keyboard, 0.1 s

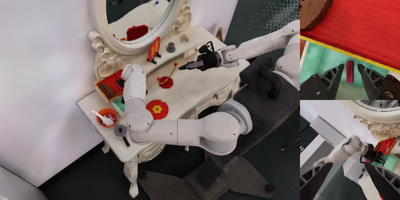R 164 946 759, -93 -9 -35, -28 80 53, 74. L -114 1181 723, -15 98 10, 54 0 84, 33. Camera 1357, 0 85 52, 100 0 0

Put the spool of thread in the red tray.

L> f2
